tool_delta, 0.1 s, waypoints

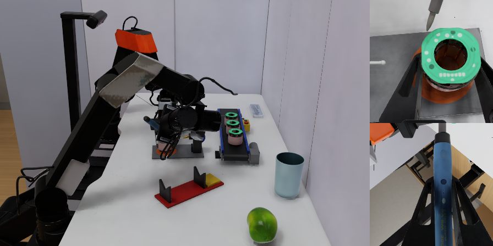R -74 458 1020, -40 51 76, -20 77 -61, 15. L -63 542 1086, -3 58 -82, -100 -1 3, 43. Camera 573, 0 40 92, 100 0 0

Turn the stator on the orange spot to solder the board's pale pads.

R507500507499500500485 L498499501501499500489
